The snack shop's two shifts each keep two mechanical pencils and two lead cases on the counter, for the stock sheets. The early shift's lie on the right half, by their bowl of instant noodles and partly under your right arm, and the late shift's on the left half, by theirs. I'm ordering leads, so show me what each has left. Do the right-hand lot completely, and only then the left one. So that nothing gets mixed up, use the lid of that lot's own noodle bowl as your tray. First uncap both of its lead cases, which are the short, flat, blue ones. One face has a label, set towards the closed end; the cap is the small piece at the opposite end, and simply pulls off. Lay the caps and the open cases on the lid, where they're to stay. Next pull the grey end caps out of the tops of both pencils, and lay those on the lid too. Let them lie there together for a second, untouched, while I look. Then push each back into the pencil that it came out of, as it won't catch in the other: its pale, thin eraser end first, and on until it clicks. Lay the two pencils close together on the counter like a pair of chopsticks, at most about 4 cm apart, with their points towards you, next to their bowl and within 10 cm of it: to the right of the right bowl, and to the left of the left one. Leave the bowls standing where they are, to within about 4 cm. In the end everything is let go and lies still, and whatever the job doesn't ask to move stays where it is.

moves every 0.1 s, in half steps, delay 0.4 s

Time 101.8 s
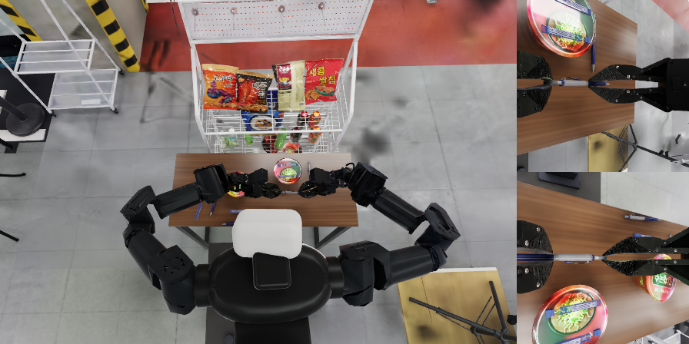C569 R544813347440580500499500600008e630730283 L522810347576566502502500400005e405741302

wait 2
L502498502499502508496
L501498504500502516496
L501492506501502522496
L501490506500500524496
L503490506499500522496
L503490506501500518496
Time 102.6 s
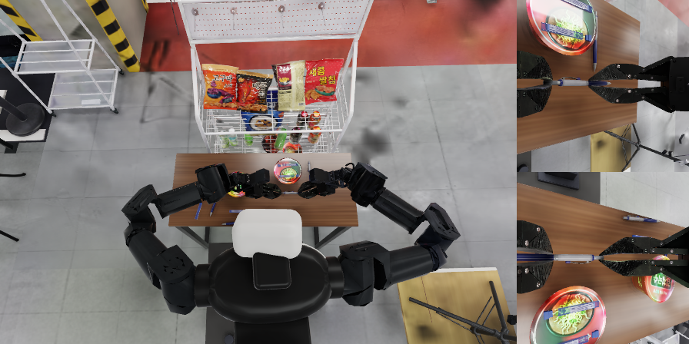C569 R543813346440580499498500600009e630730283 L523811346572570501501500400005e407740304

L503492504502500510496
L504492501501500506496
L504494497
L504494497
L506494499501500506496
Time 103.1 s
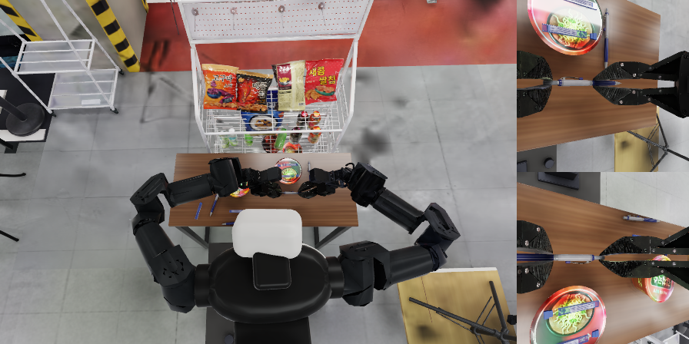C569 R543812347440580499498500600009e630730283 L523810346559581500501500400005e414737311

L509496503500500512496
L509496505499500508496
L507494503
L504494501
L504494501
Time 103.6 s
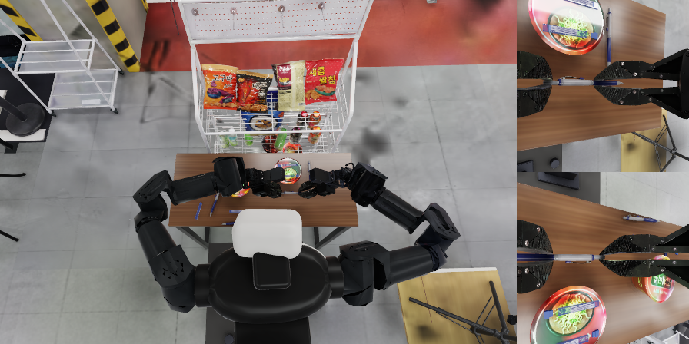C569 R543813347440580499498500600009e630730283 L523810346553585501502500400005e416736313

L504494501
L504494501
L504494501
L504496501
L504496501
L504496501
L504496501
L504496501
L504496501
L498498500500500490496
L492498501501500482496
L488502500500500488496
R504504499 L492504499
R506504499 L496502499
